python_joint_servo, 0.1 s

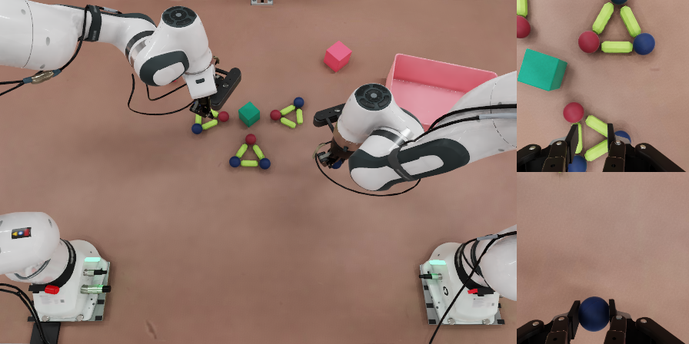R joints 28 4 19 -151 -3 157 29, 294 -208 75, 2 1 -100, 35 -94 0, 35. L joints 11 31 -52 -120 27 137 63, 445 152 110, -5 -9 -99, -87 49 0, 35. Camera -107 9 1032, 36 1 -93, 1 -100 0
right.servo_j([0.481, 0.077, 0.331, -2.638, -0.050, 2.735, 0.508])
right.gripper.move(0.035)
left.servo_j([0.187, 0.536, -0.900, -2.096, 0.479, 2.387, 1.097])
left.gripper.move(0.035)

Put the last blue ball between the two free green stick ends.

right.servo_j([0.459, 0.192, 0.309, -2.474, -0.082, 2.653, 0.424])
right.gripper.move(0.000)
left.servo_j([0.314, 0.397, -0.961, -2.244, 0.436, 2.422, 1.153])
